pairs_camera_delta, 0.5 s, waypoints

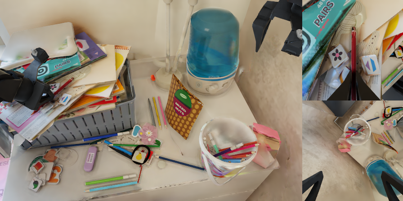R 252 -84 474, 0 63 78, -84 -43 34, 99. L -275 -12 688, 30 15 94, 86 39 -34, 7. Camera 765, 0 -63 -78

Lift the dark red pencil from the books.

L: position x=+55 y=-15 z=-50 rotation rx=+2.2 ry=+5.2 rz=+5.0 grip=-7
